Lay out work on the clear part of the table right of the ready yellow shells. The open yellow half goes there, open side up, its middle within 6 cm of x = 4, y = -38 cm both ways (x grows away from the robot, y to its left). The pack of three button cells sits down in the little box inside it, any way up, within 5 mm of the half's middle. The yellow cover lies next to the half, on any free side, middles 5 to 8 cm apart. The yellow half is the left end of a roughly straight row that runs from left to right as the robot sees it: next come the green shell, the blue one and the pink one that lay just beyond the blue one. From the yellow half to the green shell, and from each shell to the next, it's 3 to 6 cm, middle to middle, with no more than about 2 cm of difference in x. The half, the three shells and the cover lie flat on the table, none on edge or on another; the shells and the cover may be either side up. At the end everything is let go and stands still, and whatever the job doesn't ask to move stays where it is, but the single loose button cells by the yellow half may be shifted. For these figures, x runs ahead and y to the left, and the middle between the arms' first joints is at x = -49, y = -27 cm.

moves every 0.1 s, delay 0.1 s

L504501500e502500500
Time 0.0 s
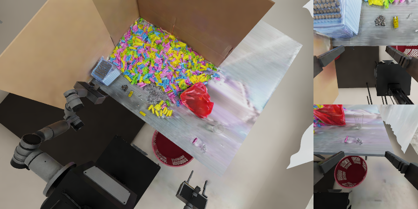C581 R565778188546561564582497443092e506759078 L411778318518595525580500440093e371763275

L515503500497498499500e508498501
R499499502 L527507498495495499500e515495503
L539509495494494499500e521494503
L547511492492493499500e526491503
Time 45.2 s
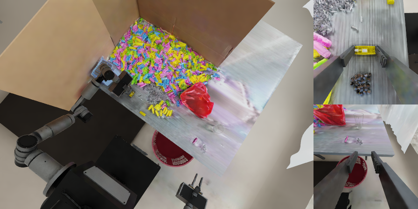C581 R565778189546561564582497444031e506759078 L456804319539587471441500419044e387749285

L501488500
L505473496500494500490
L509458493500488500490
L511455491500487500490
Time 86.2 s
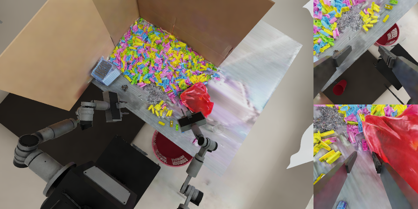C581 R546793294484574565594492533034e539752177 L455764289540591508518500402060e392753279

R496516506497513504500e488504503
R494517508498515505500e485504503
R494515507499513504500e486504502
R495510504499509503500e491502502
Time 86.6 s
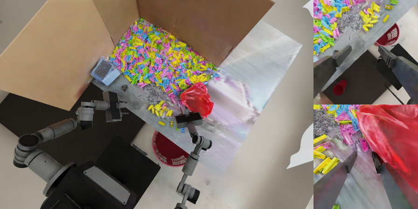C581 R544799296492575565599498514034e535753178 L455764289540591508518500402060e392753279

R498503502500503501500e496501501
hold
hold
hold
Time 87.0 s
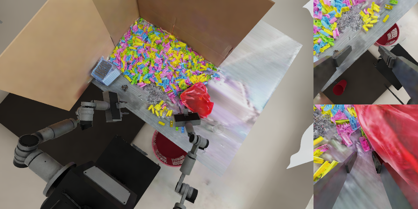C581 R543801297494575565600500509034e533754178 L455764289540591508518500402060e392753279

hold
R500500501
R500501503
R501501503
R501500503
R500501503
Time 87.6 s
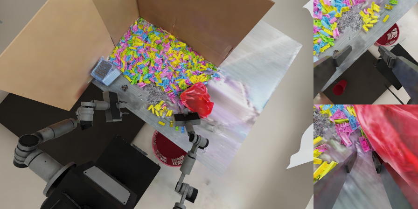C581 R544801298494576565600500509034e533753179 L455764289540591508518500402060e392753279

R500502502
R500502502
R499502502
R499502502
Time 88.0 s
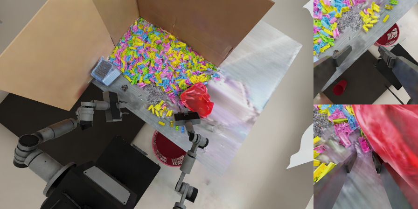C581 R544802299494576565600500509034e533753180 L455764289540591508518500402060e392753279

R500502502
R500502502
R499503502
R499503502
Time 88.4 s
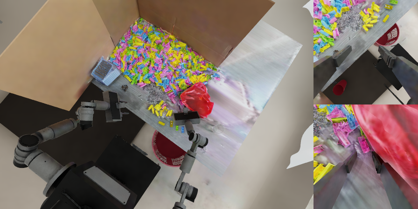C581 R544803299494576565600500509034e533752180 L455764289540591508518500402060e392753279

R500502502
hold
R500502501
R499503500
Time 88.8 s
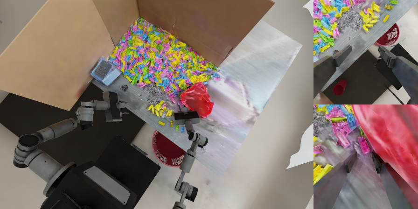C581 R544804300494575565600500509034e533752181 L455764289540591508518500402060e392753279

R500500500
R500500500
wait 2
R500500502
R500499503
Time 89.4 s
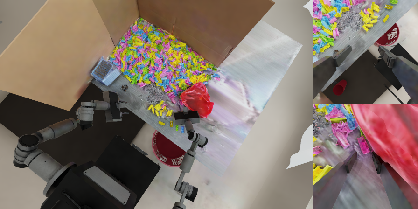C581 R543804301494575566600500509034e533752181 L455764289540591508518500402060e392753279

R499499504
R499499503
R499500501
R498501500
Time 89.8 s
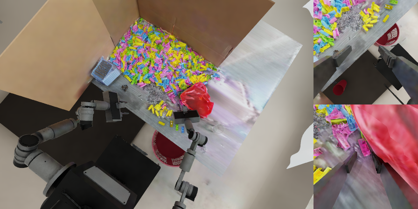C581 R543804302494575565600500509034e532751182 L455764289540591508518500402060e392753279

R497501500
R497501499
R497501499
R496501500
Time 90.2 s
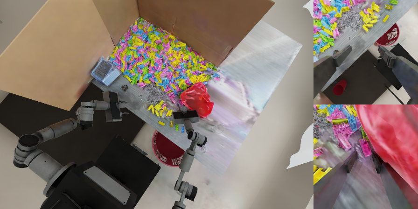C581 R542804302494575566600500509034e532751182 L455764289540591508518500402060e392753279

R496501500
R497501500
R497501500
R497501500
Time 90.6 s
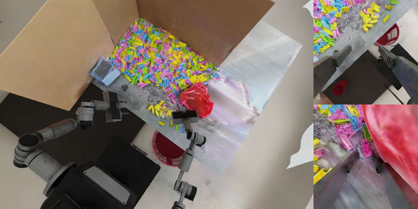C581 R541804302494575566600500509034e531752181 L455764289540591508518500402060e392753279

hold
hold
hold
hold
R502499502497496500493
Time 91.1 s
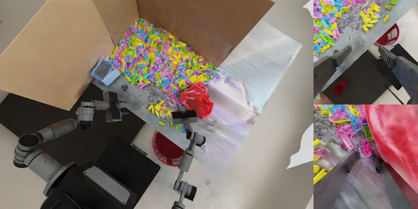C581 R540804302494575566600500509034e531751182 L455764289540591508518500402060e392753279

R505497505494492499493
R500500500500500500500
R500500500
R501498499
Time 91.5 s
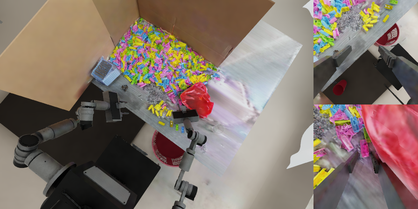C581 R541803302493576565599500511028e532750183 L455764289540591508518500402060e392753279

hold
hold
hold
R500500502499498500500
R499500503497497500500
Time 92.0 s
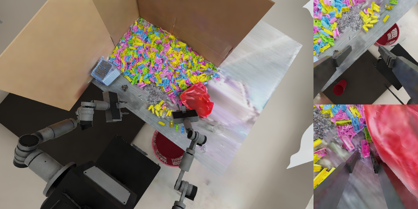C581 R541803302492576565599500512028e532750183 L455764289540591508518500402060e392753279

R498500503497497500500
R498500503498497500500
R500501502
R500501501
